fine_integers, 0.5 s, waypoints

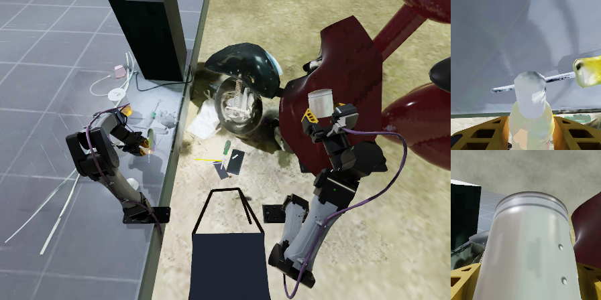R 214 -308 472, 97 21 16, 17 -96 20, 60. L 297 358 72, -8 -33 -94, 98 -20 -1, 28. Camera -136 -27 896, 46 -1 -89, -2 -100 1
21433,-30798,47212,-19935,-4239,-23857,6015,29702,35807,7160,22426,18368,-4050,2848

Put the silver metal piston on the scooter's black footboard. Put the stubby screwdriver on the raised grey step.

19120,-33409,53763,-18073,-3226,-26460,1929,27140,40214,7924,22959,18007,-3967,0
